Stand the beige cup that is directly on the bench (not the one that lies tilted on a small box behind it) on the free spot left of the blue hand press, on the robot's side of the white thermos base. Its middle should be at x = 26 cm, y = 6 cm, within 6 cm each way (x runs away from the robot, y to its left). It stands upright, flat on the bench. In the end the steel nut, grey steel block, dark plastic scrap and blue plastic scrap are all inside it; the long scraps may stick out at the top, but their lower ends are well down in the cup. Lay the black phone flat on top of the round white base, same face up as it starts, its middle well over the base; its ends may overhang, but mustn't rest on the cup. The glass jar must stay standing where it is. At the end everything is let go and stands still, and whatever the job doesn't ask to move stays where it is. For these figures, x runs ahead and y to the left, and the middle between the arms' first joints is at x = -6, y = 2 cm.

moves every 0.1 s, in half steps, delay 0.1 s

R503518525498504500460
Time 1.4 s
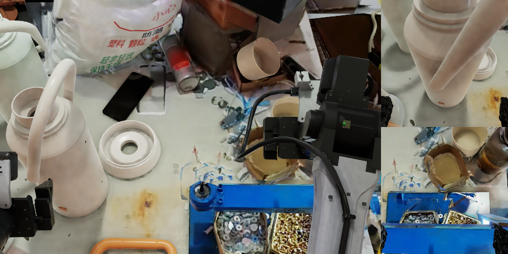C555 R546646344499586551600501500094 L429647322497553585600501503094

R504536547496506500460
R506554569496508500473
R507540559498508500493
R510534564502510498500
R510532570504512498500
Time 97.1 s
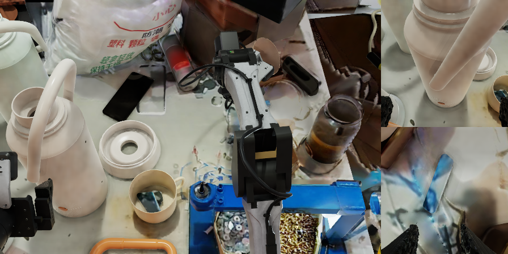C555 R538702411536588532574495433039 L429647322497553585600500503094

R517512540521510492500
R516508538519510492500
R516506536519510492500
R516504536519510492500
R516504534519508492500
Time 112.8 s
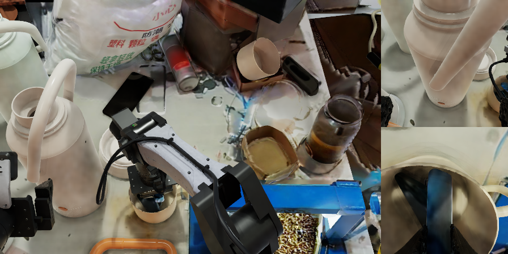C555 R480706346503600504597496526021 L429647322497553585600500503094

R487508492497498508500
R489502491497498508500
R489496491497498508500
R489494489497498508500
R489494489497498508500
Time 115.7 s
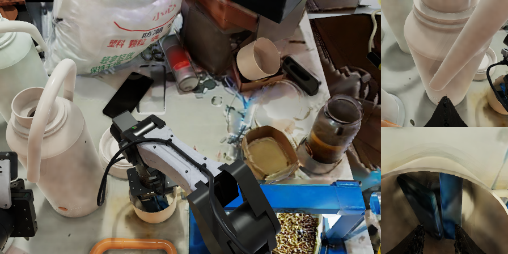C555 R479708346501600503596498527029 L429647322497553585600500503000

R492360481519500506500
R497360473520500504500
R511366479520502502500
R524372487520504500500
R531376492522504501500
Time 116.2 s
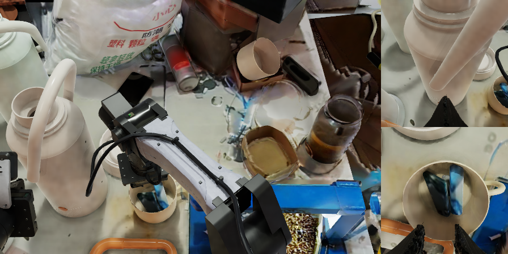C555 R476689346496599512596501528029 L429647322497553585600500503000

R548384500524506503500 L530504500496510500500
R563390510526508503500 L561508499492520501500
R574398517526510503500 L579512497490526501500
R585406526528510503500 L575512495488520503500
R588412525528510503500 L563514496486512502500
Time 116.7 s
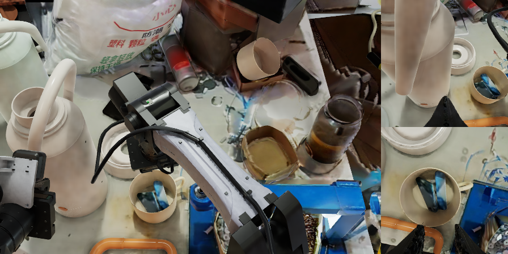C555 R483674349494597523597500523029 L441648322513556582599501484000

R588418525528508503500 L559514499486508502500
R588424521526508503500 L549514512488498503500
R587434516524506501500 L545518526488492503500
R587440515522506501500 L546518540488488503500
R560450505518502500500 L523508539494482501500
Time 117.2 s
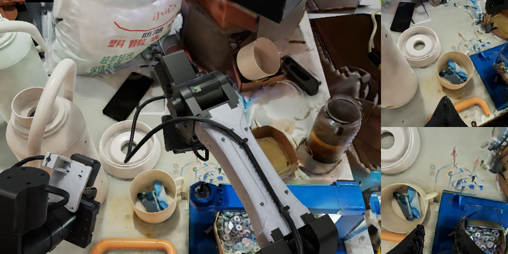C555 R500665355495594533599500515029 L460652321529565570593499462000

R560452505518502502500 L517508556500474500500
R562452503518502502500 L518506571502468498500
R580448506520506504500 L528514584502466500500
R556452501520504504500 L522512569502474500500
R553452498519502506500 L509510572506468499500
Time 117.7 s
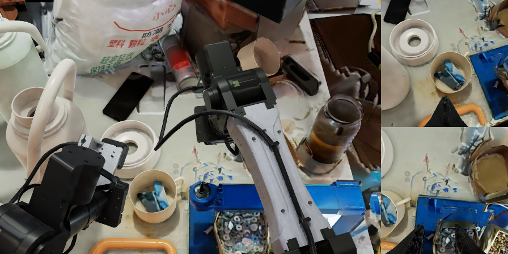C555 R516661358500593538600497508029 L467658329522572566595499470000

R554454501519500506500 L501508577508462497500
R572452505519504506500 L500512583508458497500
R580450506521506507500 L503520589506456499500
R574448503521502507500 L503520591506454499500
R572446505524500505500 L501514589508454499500
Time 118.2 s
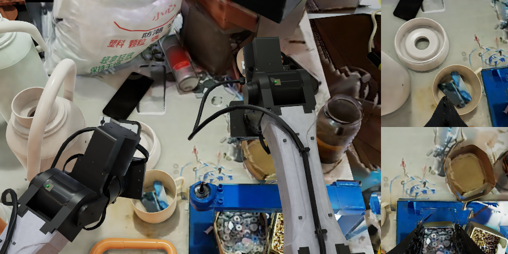C555 R531659359502592540600498501029 L469666342508575565599500488000

R541466511518496504500 L497500592514454498500
R512484520514494504500 L496496600516452498500
R489494525510492503500 L495496594514454498500
R487496523510494503500 L487500593514454500500
R488496519508494503500 L477500594512454501500
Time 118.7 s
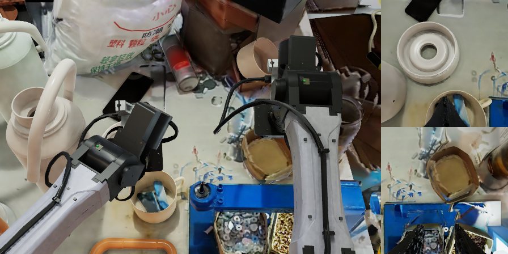C555 R540659360502591541600499498029 L472673357493577564599501510000

R488490515510494503500 L468500595512454503500
R486486512510494503500 L460504596511454505500
R486486512510496503500 L453508593511456507500
R486486512510496503500 L447508592511456509500
R488486513510496503500 L455502569509466509500
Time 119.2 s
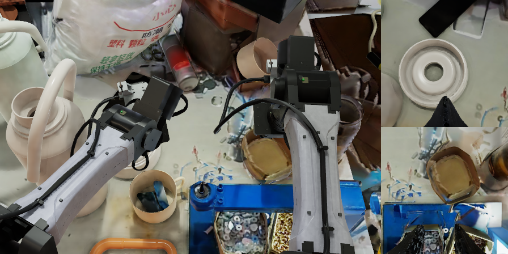C555 R540659360502592540600499499029 L469677373477576561595503532000

R488486513510496503500 L452500565509468511500
R488486513510496503500 L444502566509468511500
R488486513510496503500 L432508576506466515500
R488486513510496503500 L439512557502470514500
R489488511510496503500 L439514553500472514500
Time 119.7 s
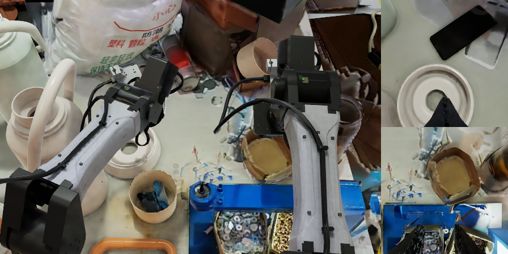C555 R540659361501591541600499499029 L462680387466574558588503547000

R491490507508498503500 L439514555500472516500
R494492501 L432518566500468518500
R494494499 L438520545498472518500
R496494498 L445536538494476517500
R496494498 L453544539494478515500
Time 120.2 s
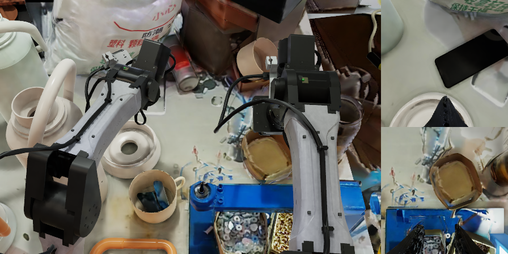C555 R539659362500590543600500500029 L455683400457572554581505558000

R497494496 L455548553496478516500
R497494496 L457546539494480515500
R497494496 L465546526494484513500
R497494496 L474538517494488513500
R497492496 L478534517497490512500
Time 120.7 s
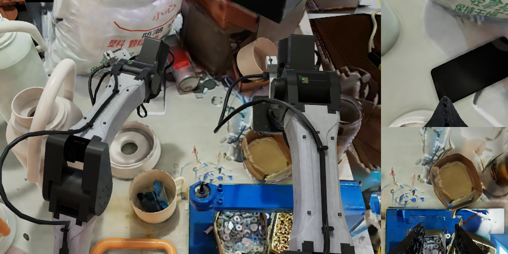C555 R539659362500590543600500500029 L452691409452571551577507563000

R497492496 L480534518497490512500
R497492496 L478532513497490512500
R497492496 L478528513499490512500
R497492496 L476524511499490512500
R497492496 L476522511501490510500
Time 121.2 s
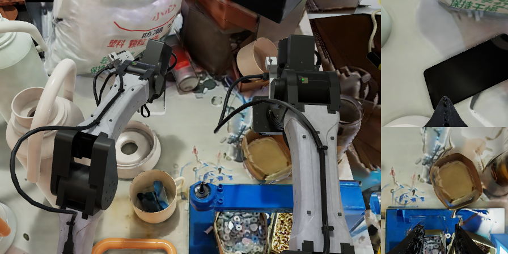C555 R539659362499590543600500500029 L453696412451572550577509563000

R497492496 L478520513501490510500
R496490498 L478520513501490510500
R496490498 L476518513501490510500
R496490498 L475514507501490510500
R496490498 L475510505501490510500
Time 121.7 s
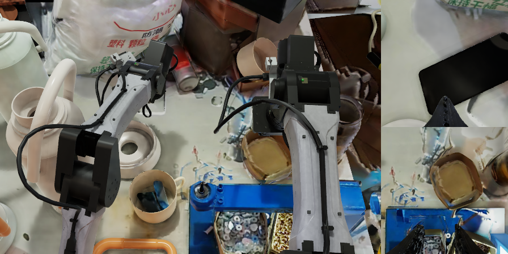C555 R539659362499590543600500500029 L454699414451572549577509563000

R496490498 L475508503501490510500
R497490496 L475508503501490510500
R498490496 L475510503501490510500
R498490496 L475510503501490510500
R500492498 L473510503501490510500
R498492498 L473510503501490510500
R498492498 L473510503501490512500
R500492498 L475510503501490512500
R500492498 L475510503501490510500
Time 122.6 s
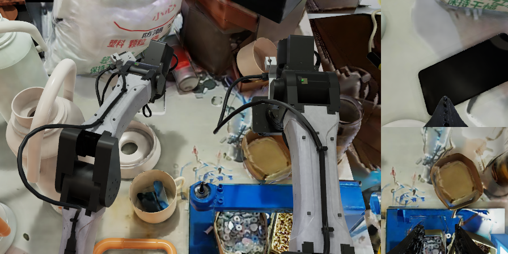C555 R539659362499590543600500501029 L453699414451572549577509563000

R500492498 L475510503501492510500
R500492498 L475510503501492510500
R500492498 L475510503501492510500
R500492498 L476510501499492510500
R500492498 L476510501499492510500
R500494498 L478512501499492510500
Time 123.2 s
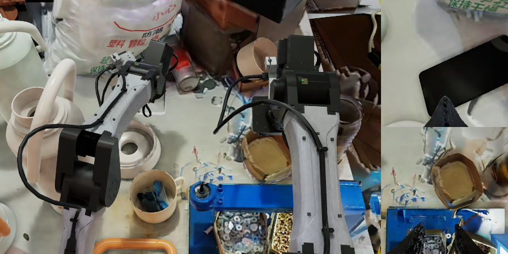C555 R539659362499590544600501501029 L453699414450571549576509564000

L482510502499492508500
L484508502499494508500
L484506500499494508500
L484504500499494508500
L484506500499494508500
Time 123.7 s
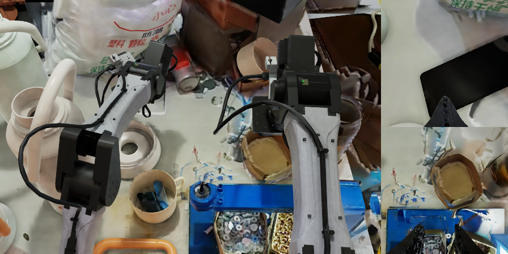C555 R539658362499590544600501501029 L452699414449571549576510564000

L484506500499494508500
L484506500499494508500
L486506500499494506500
L486506500499494506500
L486506498499494506500
L488504499499496506500
L488504499499496506500
L488504499500496504500
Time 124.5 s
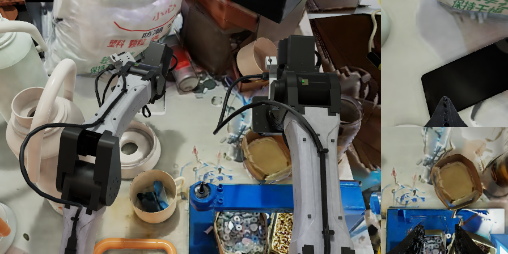C555 R539658362499590544600501501029 L452700415448570549575511565000

L488504499
L490504499
L490504499
L490504499
L490504499
L490504499
L490504499
L490504499
L467520510499490510500
L445536522500486518500
L443540523500486518500
L435546524497484522500
L434538530501484522500
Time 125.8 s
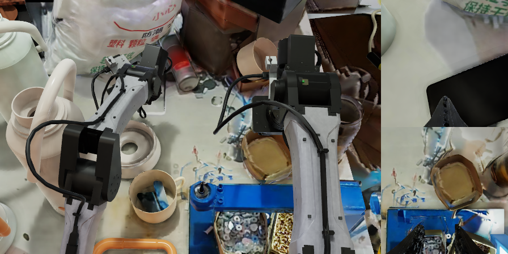C555 R539658362499590544600500501029 L445705417441567545570515569000

L448522528504488521500
L453530519500490518500
L462532516500494516500
L470532518500496514500
L474528513499496512500
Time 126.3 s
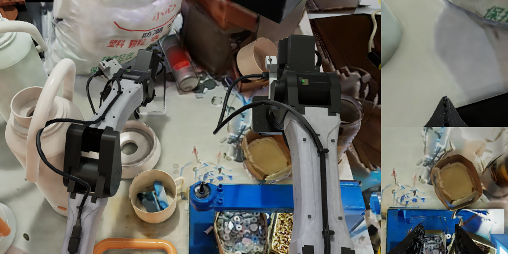C555 R539658362499590544600500501029 L437712422433562541564520575000

L477528509499498510500
L479524506499498508500
L481522504499500508500
L484530500495500507500
L482538496491500507500
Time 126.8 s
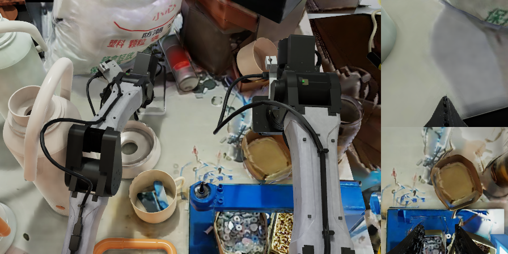C555 R539658362499590544600500501029 L435715424431559542562518576000

L483544494491500507500
L483544494491500507500
L485538492491500507500
L485532492491500507500
L487530490489500507500
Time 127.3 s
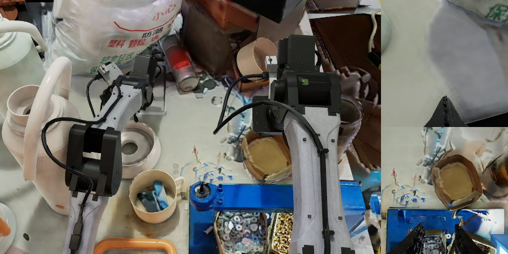C555 R539658362499590544600500501029 L434718425431559542562518576000

L487528488489500507500
L487526488489500507500
L487522490491500505500
L487522490491500505500
L487522490491500507500
L487522488491500507500
L487522488491500505500
L487522488491500505500
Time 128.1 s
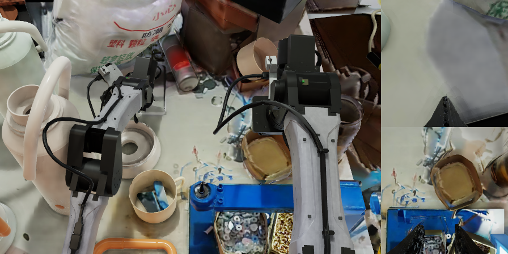C555 R539658362499590544600500501029 L434719425431559542562519576000

L487522488491500507500
L487520488491500505500
L487520488491500505500
L487520488491500505500
L491524491491500505500
L493530495493498505500
L496532498493496505500
L496534498493496505500
L497534492491498505500
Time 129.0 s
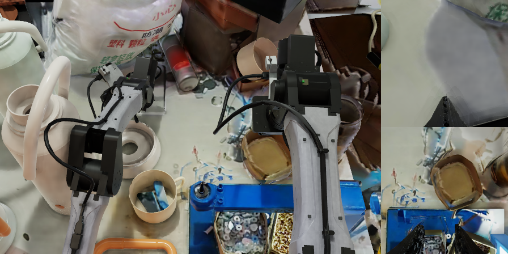C555 R539658362499590544600500501029 L434719426430557543561518577000

L498532484490498503500
L498532484488500503500
L498532482488500503500
L498534482488500503500
L498534482488500503500
L498534482486500502500
L498534482488500503500
L498534482488500503500
L498534482488500503500
L498534482488500503500
L498534482488500503500
L498532482488500503500
L500532484488500503500
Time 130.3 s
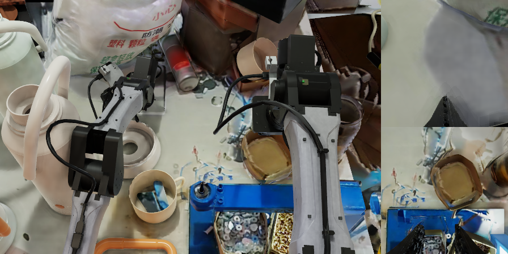C555 R539658362499590544600501501029 L434719427429556543560517578000

L502530486488500501500
L502530486488500499500
L504530486488502499500
L504530486488502499500
L504532486488502499500
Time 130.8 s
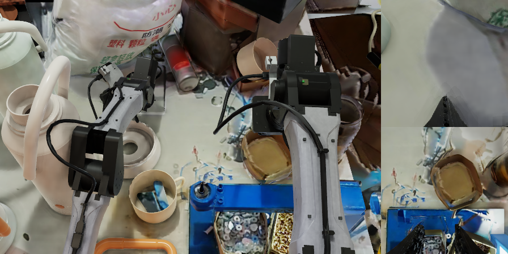C555 R539658362499590544600501501029 L433719427428555542559518579000

L504530486488502499500
L504530486488502499500
L506532487488502499500
L506530487488502499500
L504530486488502499500
L526530483481512492500
L549532480474522483500
L570530472469532474500
L582528468464540465500
L601528466463546457500
L615524468465548454500
L623522466470548452500
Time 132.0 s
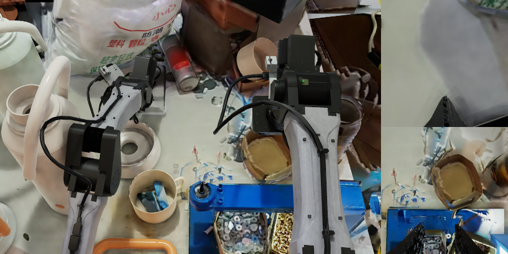C555 R539658362499590544600501501029 L437720424437564544568517572000

L629522463470548450500
L623504464473548452500
L615486466475548457500
L590442471484548468500
L567396478493546477500
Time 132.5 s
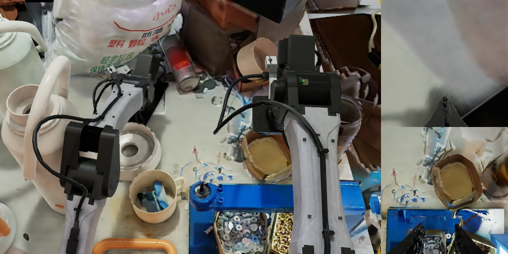C555 R539658362499590544600501501029 L450720421461580546582507557000

L562380487504550484500
L562370501515554490500
L563378512525558495500
L569386526533562496500
L574394535537564494500
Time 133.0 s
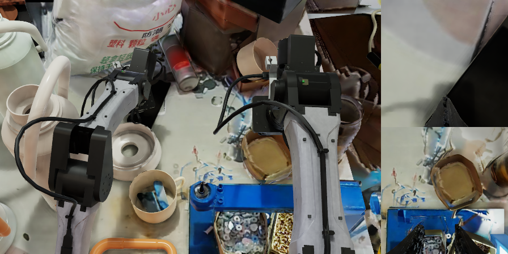C555 R539658362499590544600501501029 L457713416478585548594505534000

L578394542539564495500
L565394542537550492500
L559402545537540492500
L551412542535532492500
L548420538531528492500
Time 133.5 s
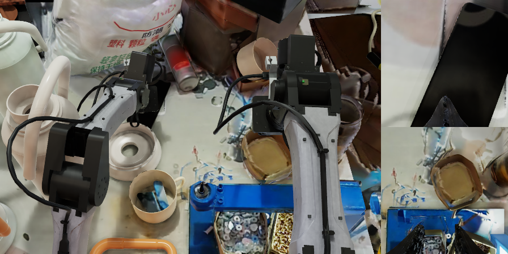C555 R539658362499590544600501501029 L463713418491582557599503511000

L544422538529526493500
L544422538529524493500
L542430535527522493500
L540438533527522493500
L539444529523520493500
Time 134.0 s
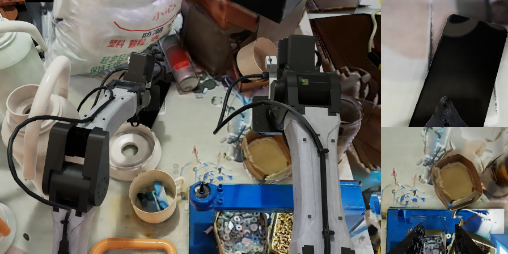C555 R539658362499590544600501501029 L465712421496579561600503503000

L537446527521518492500
L533442526521516492500
L531442524521514494500
L532444522519514494500
L530446520519512494500
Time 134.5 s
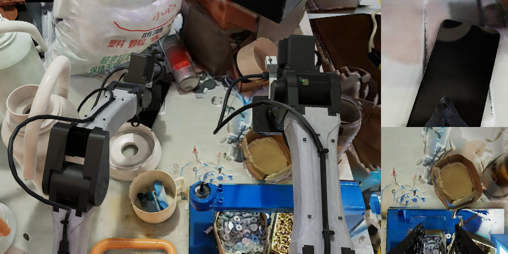C555 R539658362499590544600501501029 L466712422498578563600502500000

L530446520517512494500
L530446520517512494500
L530444520517512494500
L530444520517512494500
L530444520517512494500
L530444520517512494500
L530444520517512494500
L526446519517510494500
L522448517515508496500
L512452514513504495500
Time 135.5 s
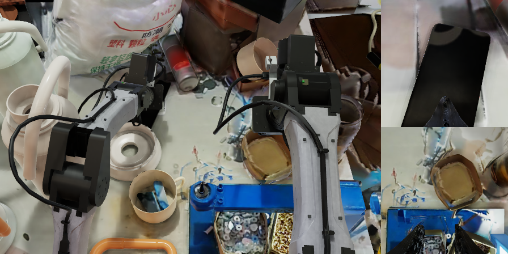C555 R539658362499590544600501501029 L468711422501576565600501497000

L507456513512502497500
L505456513512502497500
L503456510510502497500
L503458508510502497500
L503460508508500497500
